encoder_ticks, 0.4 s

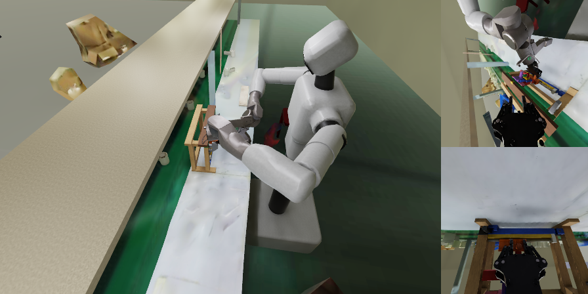R joints 69 34 -103 -111 -72 2 73, 451 -64 75, 71 3 -70, -5 100 0, 26. L joints -109 57 113 -102 -9 -36 -27, 426 46 304, 13 -82 -56, -22 52 -82, 25. Camera 303 798 906, 10 -70 -71, -99 -15 0
2831,2432,872,784,1230,2068,2880,26,810,2695,3328,890,1944,1642,1741,25

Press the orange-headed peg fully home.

2840,2416,863,791,1236,2076,2883,26,810,2695,3328,890,1944,1642,1741,25
